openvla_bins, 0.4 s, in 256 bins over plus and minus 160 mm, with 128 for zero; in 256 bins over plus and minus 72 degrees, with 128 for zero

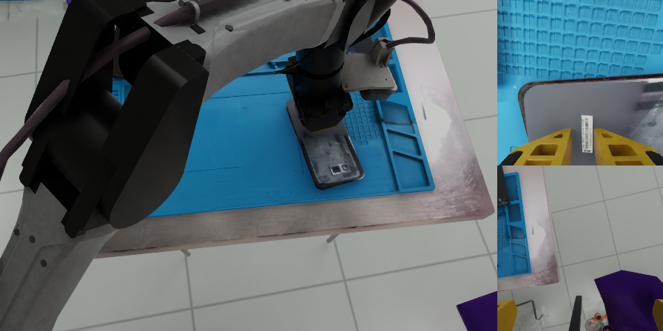R 421 -101 320, 0 -8 100, 100 3 0, 94. L 98 -75 625, 11 37 92, 23 89 -39, 14. Camera 570, 1 -40 -92

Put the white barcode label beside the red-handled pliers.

128 128 128 128 128 128 255 128 128 128 128 128 128 0
